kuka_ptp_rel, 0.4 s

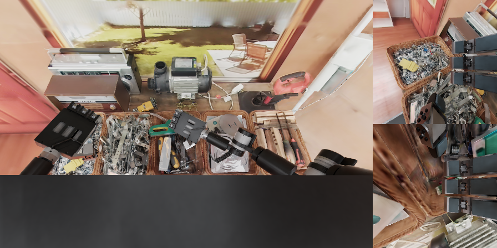R joints 114 -78 -127 -45 -25 -26 5, 435 -6 24, 38 -28 -88, -88 -41 -25, 17, tips -109 -69 128, -92 -89 120, -68 -108 122, -47 -128 116. L joints -71 -33 -13 135 -94 88 -68, 281 348 255, -5 38 -92, 94 34 9, 41, tips -112 65 131, -107 111 130, -84 131 131, -61 150 124. Torso joints 109. Base. Head 0 63. Camera 42 0 864, 45 -1 -89, 0 -100 1

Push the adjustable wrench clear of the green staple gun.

R: PTP_REL {A1 0.17, A2 0.06, A3 -0.41, A4 -0.75, A5 -0.14, A6 0.82, A7 0.70}
R: GRIP(15.8)
L: GRIP(40.3)
